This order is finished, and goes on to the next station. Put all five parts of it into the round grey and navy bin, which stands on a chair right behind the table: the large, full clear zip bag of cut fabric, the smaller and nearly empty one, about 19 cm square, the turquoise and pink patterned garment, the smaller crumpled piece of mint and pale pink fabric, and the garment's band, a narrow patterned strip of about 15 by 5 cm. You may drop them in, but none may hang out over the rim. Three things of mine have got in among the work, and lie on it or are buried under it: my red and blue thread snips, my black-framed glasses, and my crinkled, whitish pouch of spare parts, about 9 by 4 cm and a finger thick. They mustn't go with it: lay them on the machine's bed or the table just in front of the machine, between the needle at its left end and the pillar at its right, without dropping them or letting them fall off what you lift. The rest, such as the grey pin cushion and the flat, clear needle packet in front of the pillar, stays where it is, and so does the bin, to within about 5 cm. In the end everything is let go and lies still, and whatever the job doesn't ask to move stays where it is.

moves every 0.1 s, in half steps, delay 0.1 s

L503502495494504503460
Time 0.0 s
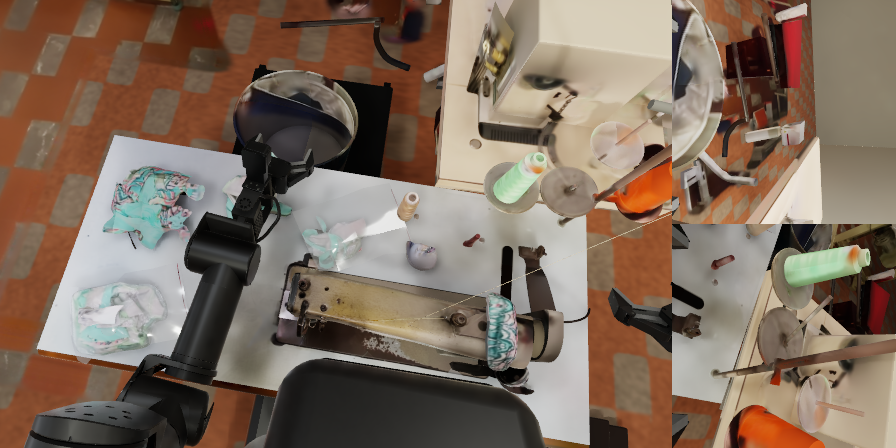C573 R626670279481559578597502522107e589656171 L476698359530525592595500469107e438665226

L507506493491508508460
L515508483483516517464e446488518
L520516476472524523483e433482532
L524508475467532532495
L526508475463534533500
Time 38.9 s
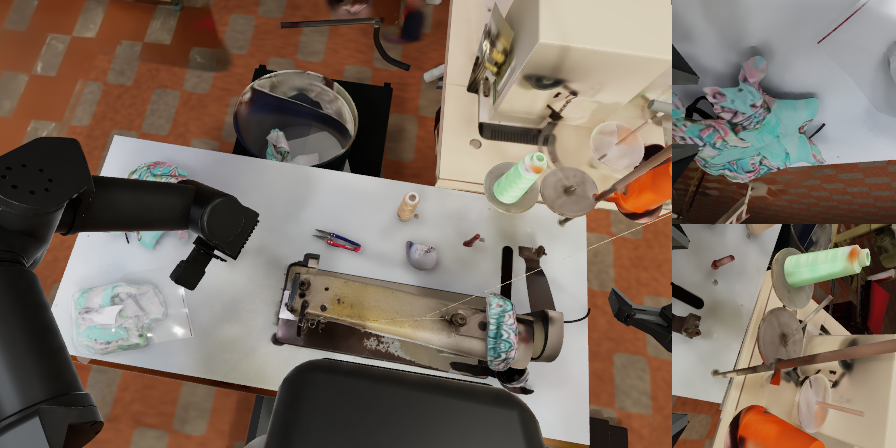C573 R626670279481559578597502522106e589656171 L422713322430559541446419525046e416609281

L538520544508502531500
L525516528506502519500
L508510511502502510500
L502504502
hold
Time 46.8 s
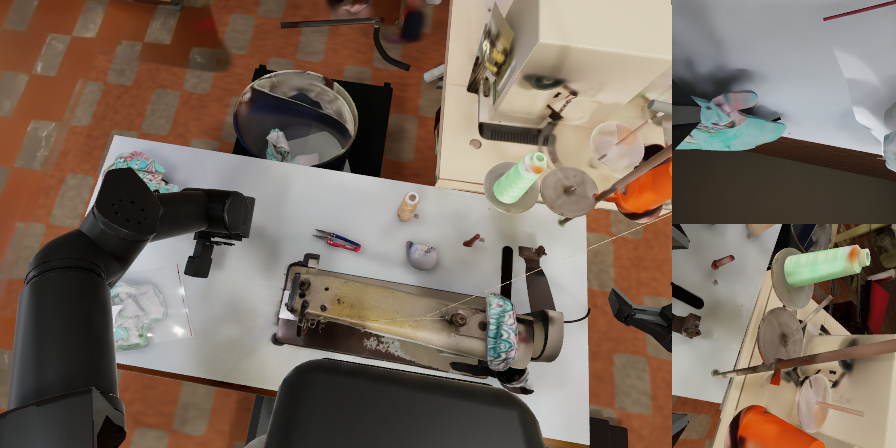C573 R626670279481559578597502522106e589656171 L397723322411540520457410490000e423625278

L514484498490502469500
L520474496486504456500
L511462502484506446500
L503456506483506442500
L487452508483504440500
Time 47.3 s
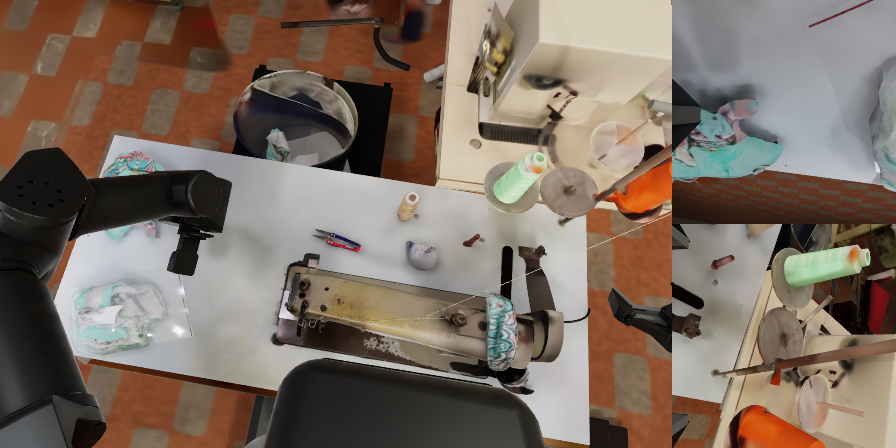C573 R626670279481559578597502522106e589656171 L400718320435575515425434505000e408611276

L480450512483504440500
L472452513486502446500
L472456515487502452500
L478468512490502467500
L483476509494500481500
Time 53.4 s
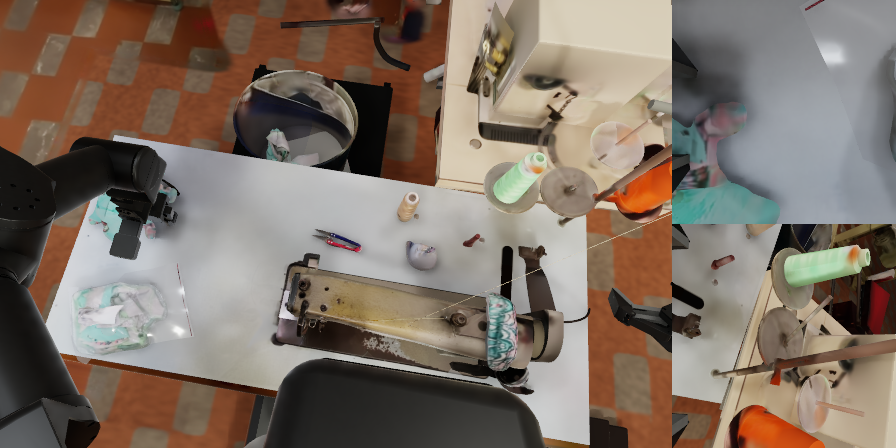C573 R626670279481559578597502522106e589656171 L394732323479598504403479516056e407612275

hold
hold
L500500500500500500460
L500500500500500500460
L500500500500500500460
L500500500500500500474
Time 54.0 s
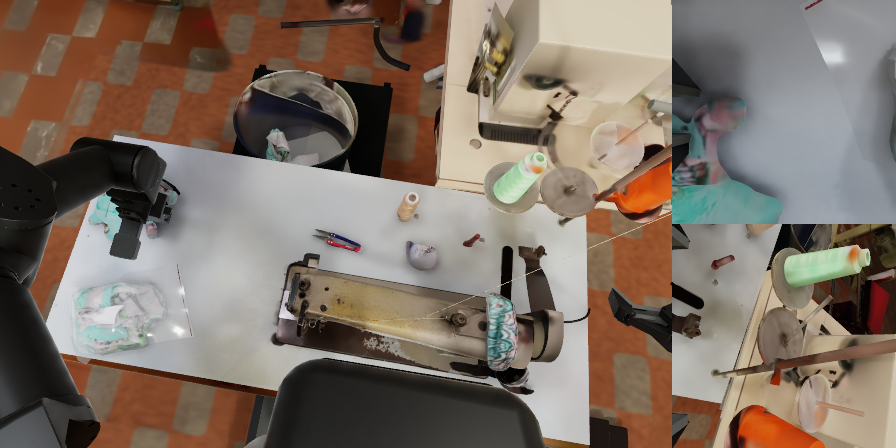C573 R626670279481559578597502522106e589656171 L394732322479598504403479516014e407612275

L500500500500500500487
L500500500500500500492
L500500500500500500492
L500500500500500500492
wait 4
L498492500
L496482501
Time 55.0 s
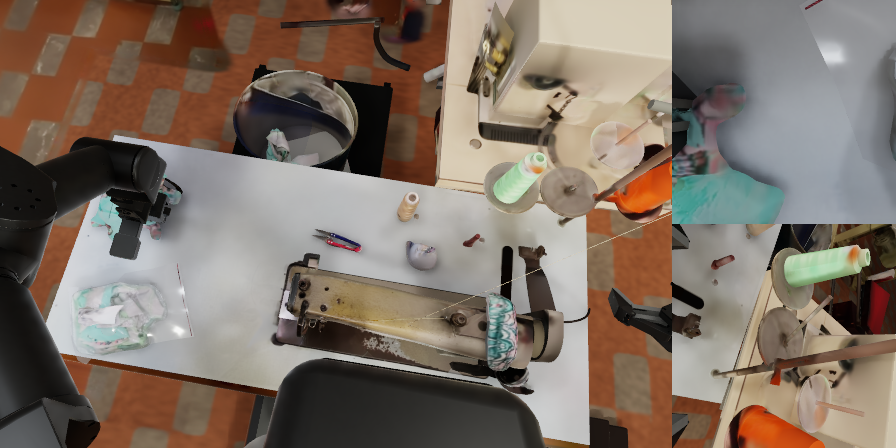C573 R626670279481559578597502522106e589656171 L394731322480598503403479516009e405610274

L487458504502498500492
L481440507504496499492
L472408513508494499492
L470386516510494498492
L463368521512494498492
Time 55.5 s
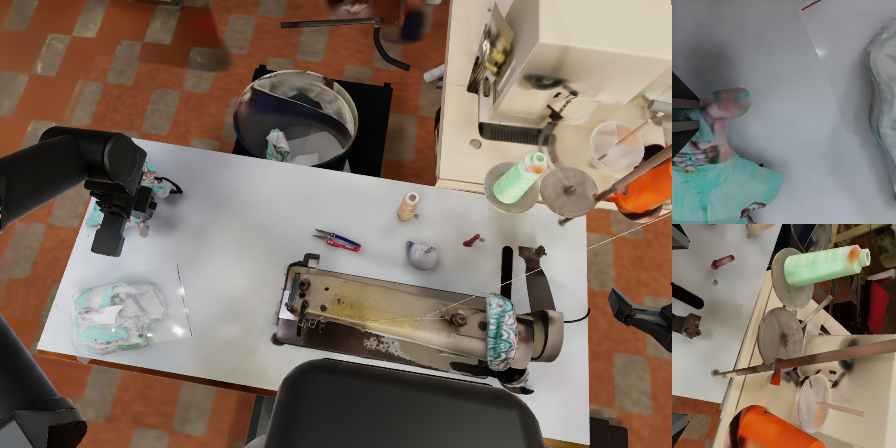C573 R626670279481559578597502522106e589656171 L389715322480598505403479513009e397601269

L463362523511494496492
L462358525511492496492
L460358528512492498492
L459360530512492498492
L458364528512492498492
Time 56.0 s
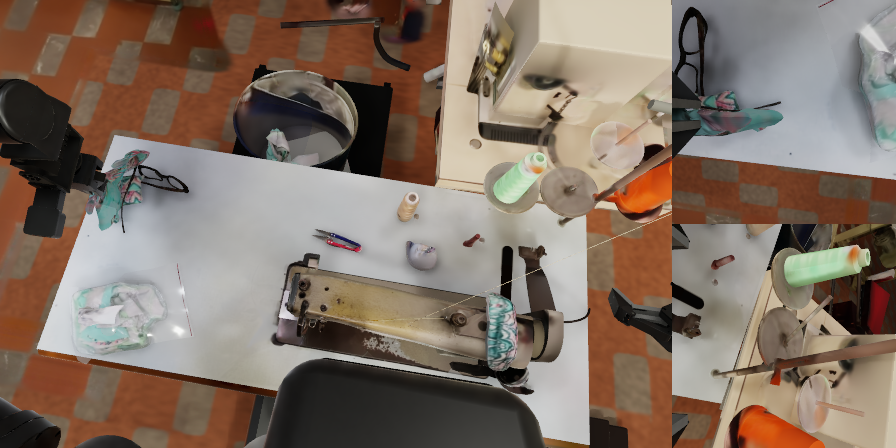C573 R626670279481559578597502522106e589656171 L380686325481598509402480507009e387589260

L462382527512494498492e488480478
L468400524512494498492e493484485
L480436516508496497492
L486458511
L495478505
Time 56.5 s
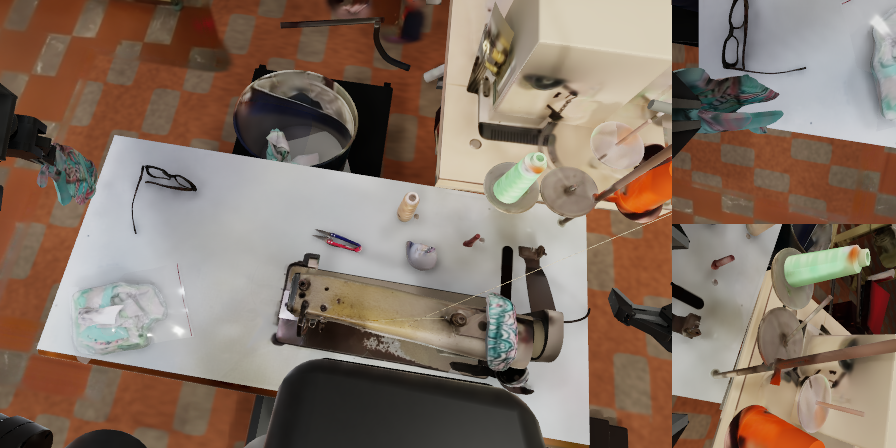C573 R626670279481559578597502522106e589656171 L372663329482597515402481502009e385584256

L499488504
L500496502
hold
hold
hold
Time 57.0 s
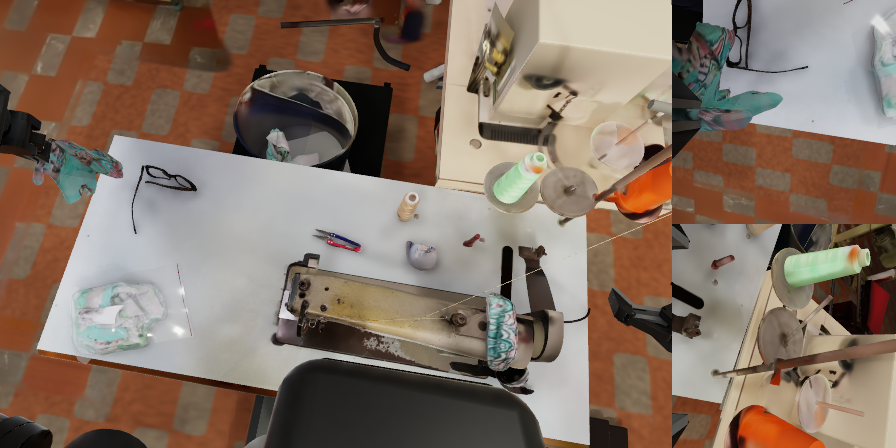C573 R626670279481559578597502522106e589656171 L372662329482597515402481502009e385583256

hold
hold
hold
hold
hold
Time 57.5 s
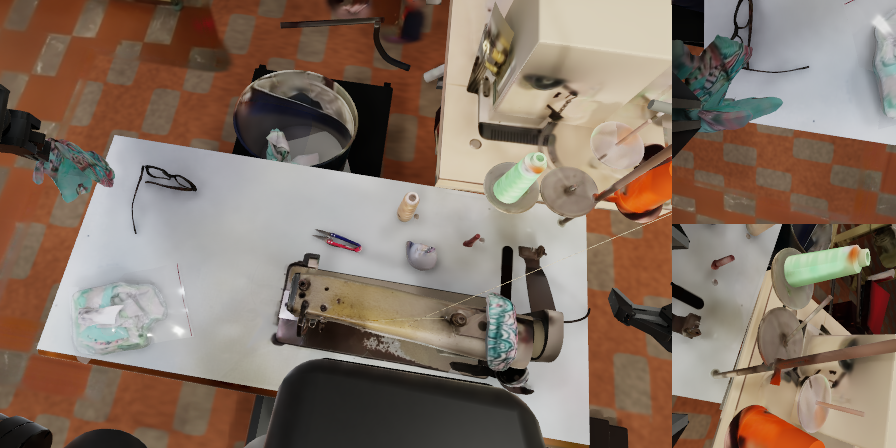C573 R626670279481559578597502522106e589656171 L372661329482597515402481502009e385583256

hold
hold
hold
hold
hold
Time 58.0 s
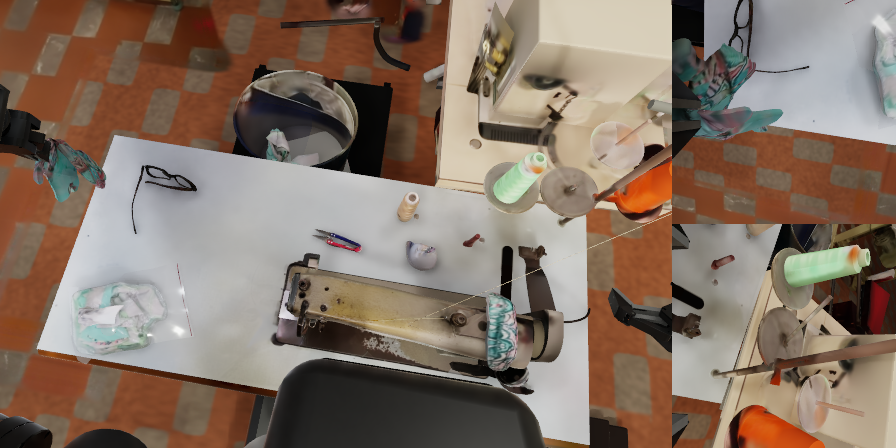C573 R626670279481559578597502522106e589656171 L372661329482597515402481502009e385583256

hold
hold
hold
hold
hold
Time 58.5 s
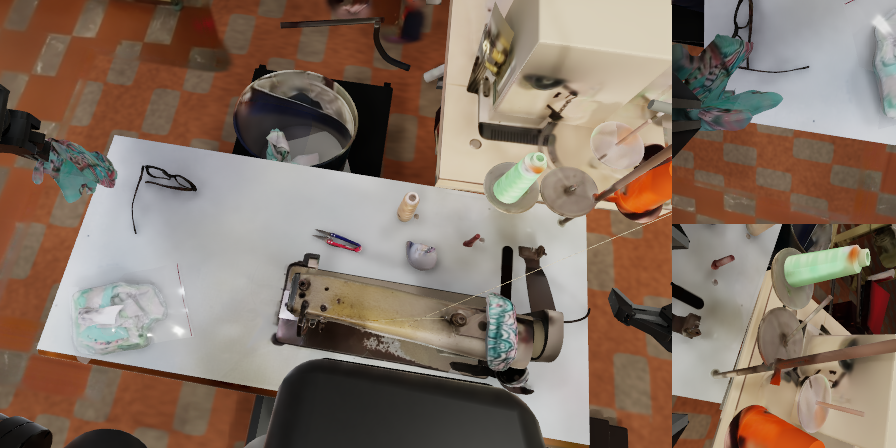C573 R626670279481559578597502522106e589656171 L372661329482597515402481502009e385583256

hold
hold
hold
hold
hold
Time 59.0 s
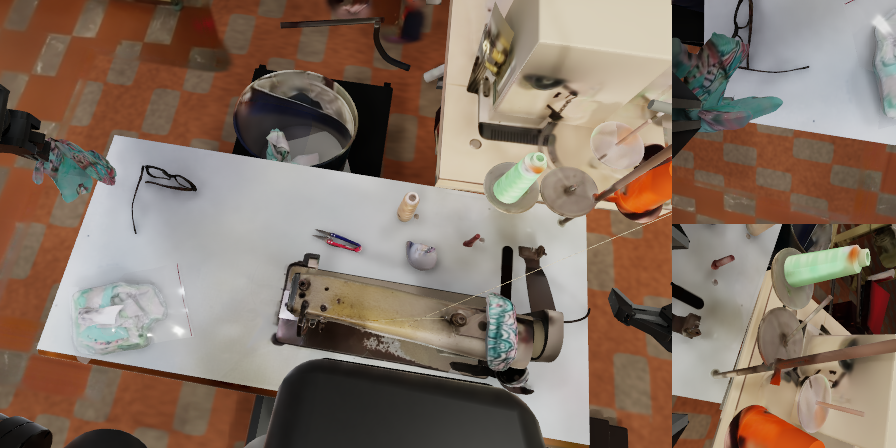C573 R626670279481559578597502522106e589656171 L372661329482597515402481502009e385583256

hold
hold
hold
hold
hold
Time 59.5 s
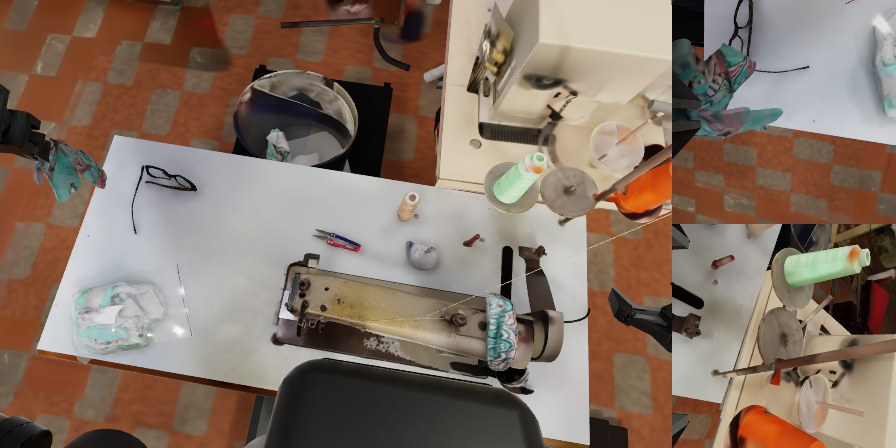C573 R626670279481559578597502522106e589656171 L372661329482597515402481502009e385583256

hold
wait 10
L507500505502496500492
L514500512504494497492
L529502523505492493492
L542504531506490491492
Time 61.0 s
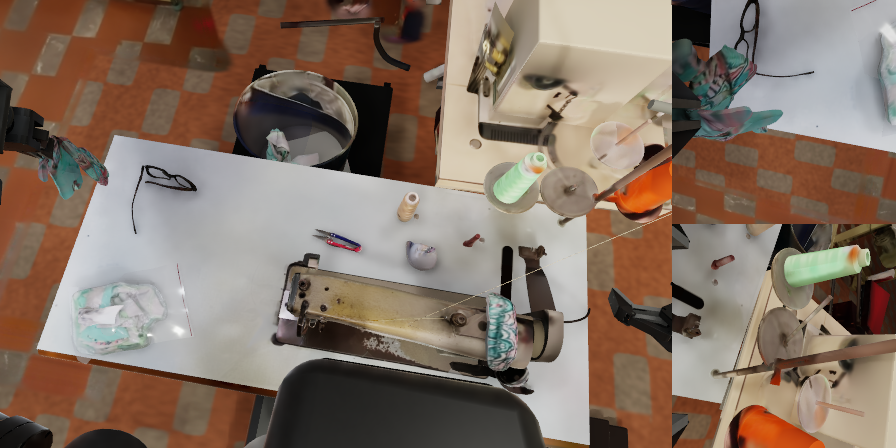C573 R626670279481559578597502522106e589656171 L375661332484597517401484497009e386584257

L563506544510484486492
L576508551511478484492
L591510563513474479492
L600512569514472477492
L604512571516472477492
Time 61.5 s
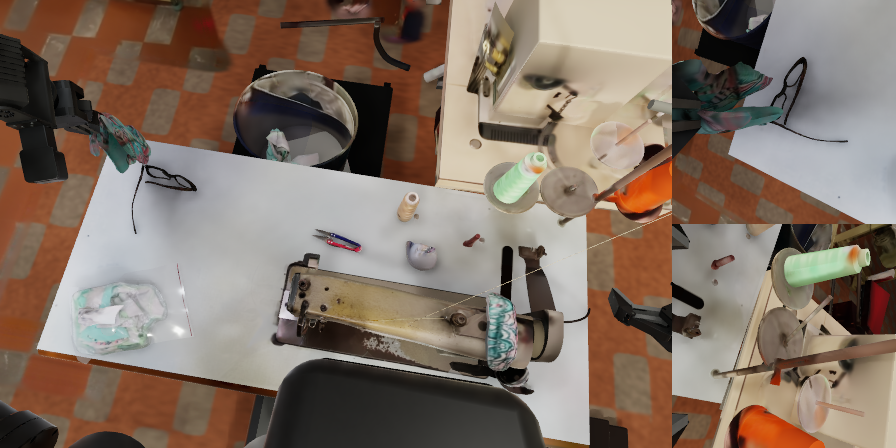C573 R626670279481559578597502522106e589656171 L396661347497596527403503475009e389585262

L608514570516472475492
L610514570516472475492
L610514570516472475492
L612514567516472475492
L612514569516472475492
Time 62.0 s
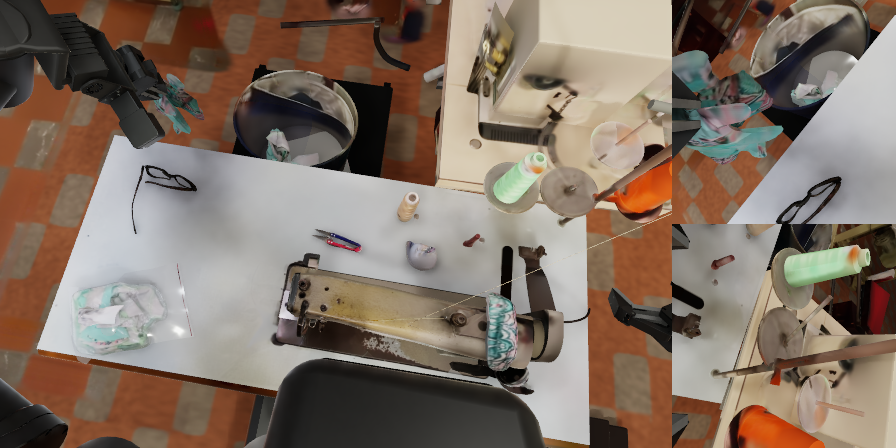C573 R626670279481559578597502522106e589656171 L423662367509590544418531453009e395589268

L616514568518472474492
L618514568518472474492
L620516568516474475492
L618516568516474475492e567550547
L609526566516472475492e573558544
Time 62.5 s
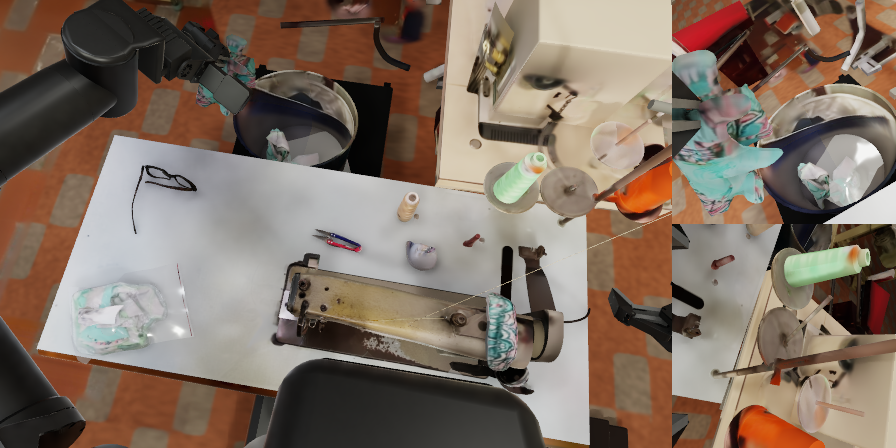C573 R626670279481559578597502522106e589656171 L451663386514578561442557441009e407596278

L604540558515472473492
L590562547514474475492
L576574539514474477492
L554594527512474477492
L544604517512476477492
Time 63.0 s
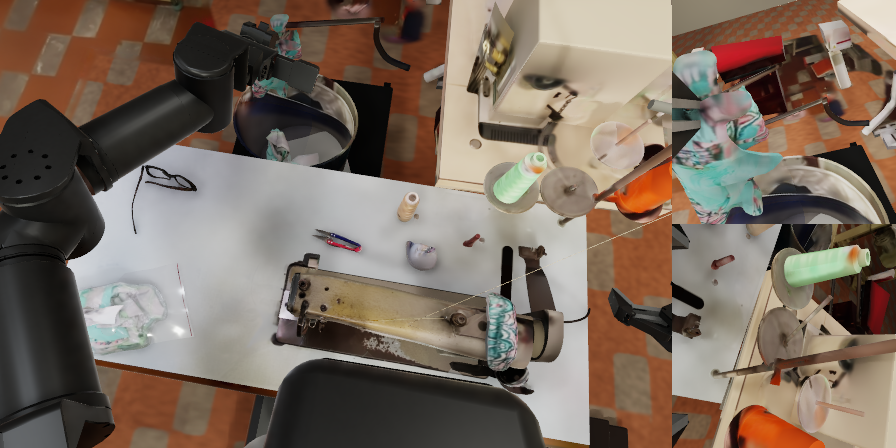C573 R626670279481559578597502522106e589656171 L471675400514564576473576441009e426610285

L526598508509480484492
L518586501506484489492
L510556500503488491492
L508538499501494494492
L504516499
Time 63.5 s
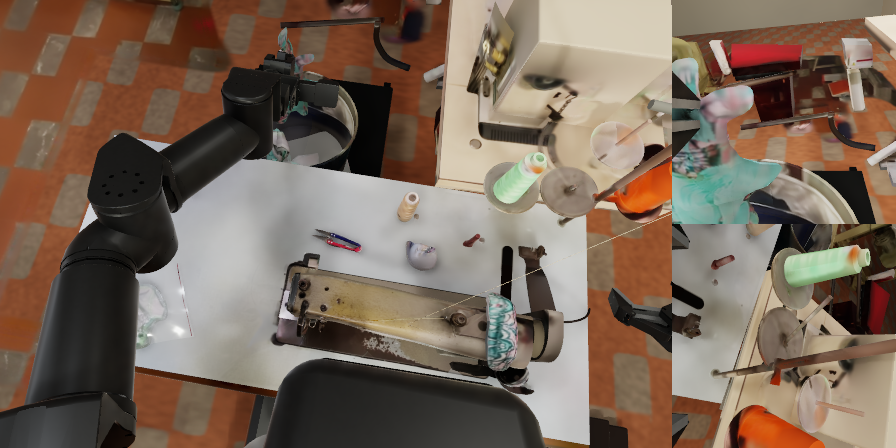C573 R626670279481559578597502522106e589656171 L475691402510558581489582443009e440622284

L500510498
hold
hold
hold
hold
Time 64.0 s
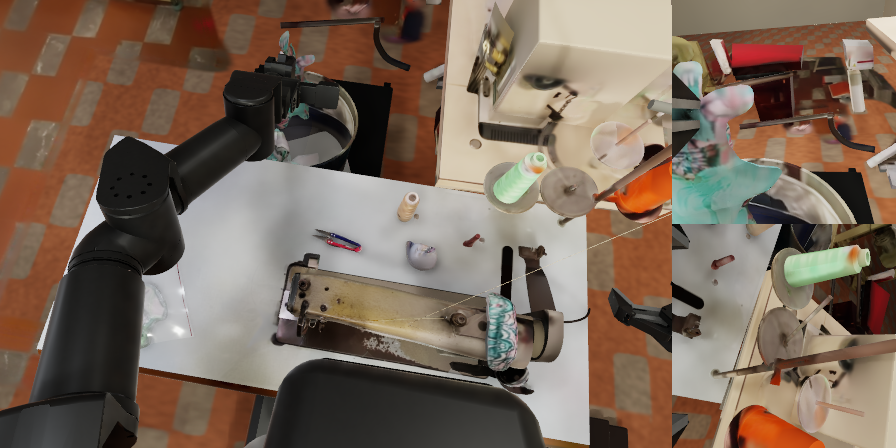C573 R626670279481559578597502522106e589656171 L475692401510558581489582443009e441623284

hold
L500500500500500500540
L500500500500500500540
L500500500500500500540
L500500500500500500525
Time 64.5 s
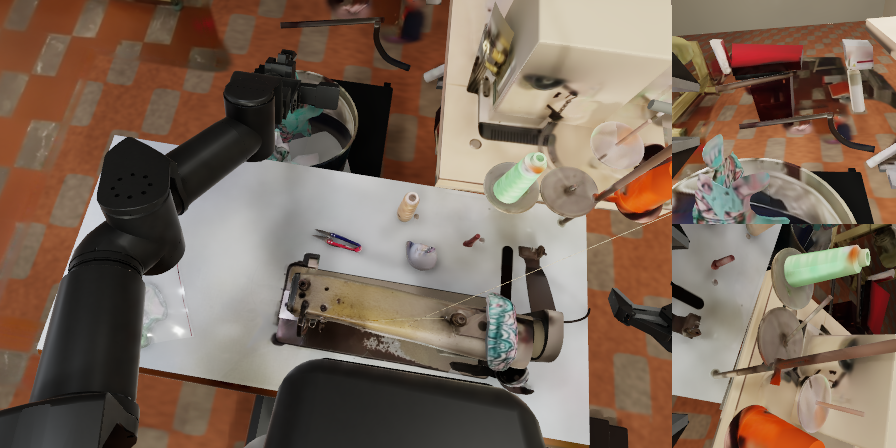C573 R626670279481559578597502522106e589656171 L475692401510557581489582443048e442623284

L500500500500500500513
L500500500500500500505
hold
hold
hold
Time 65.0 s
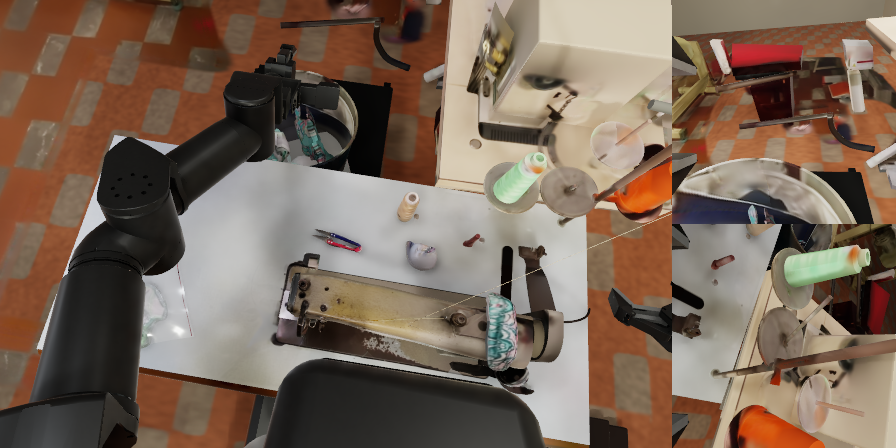C573 R626670279481559578597502522106e589656171 L475692401510557581489582443060e441623284

hold
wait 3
L490502492496500503493
L479506484492500503493
L449512465485504509495
L424516451480506512500
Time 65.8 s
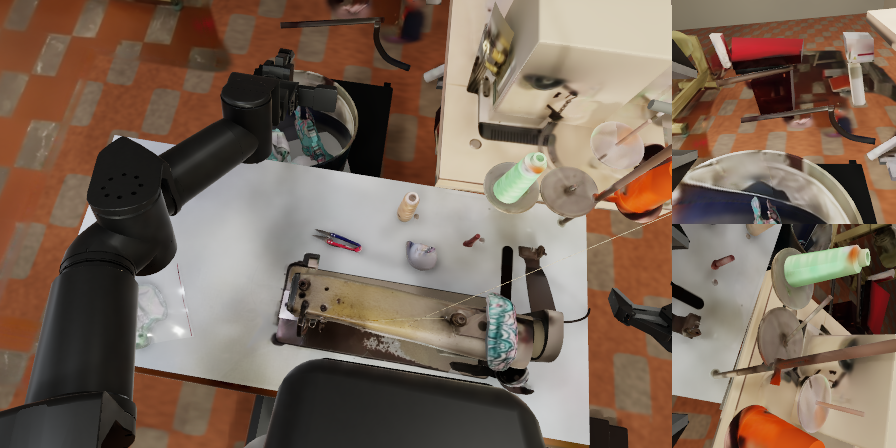C573 R626670279481559578597502522106e589656171 L472694397510563577486578439054e434622283

L400520439474506515500
L392522430470506516500
L389522427469506518500
L389522427469506518500
L390522429468508516500
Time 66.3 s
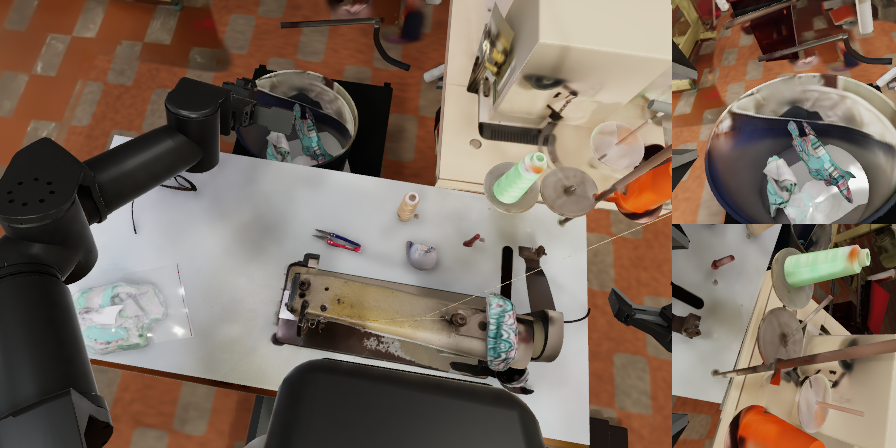C573 R626670279481559578597502522106e589656171 L449700381505580559474558423054e416616279

L387522427468508516500
L385522427469506518500
L389522427469506518500
L389522427469506518500
L385522427469506518500e469498475
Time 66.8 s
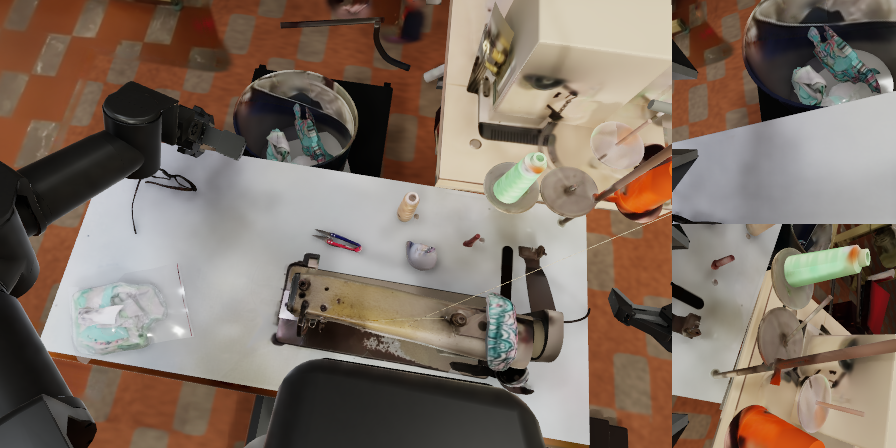C573 R626670279481559578597502522106e589656171 L421708359495595530461526412054e403611272

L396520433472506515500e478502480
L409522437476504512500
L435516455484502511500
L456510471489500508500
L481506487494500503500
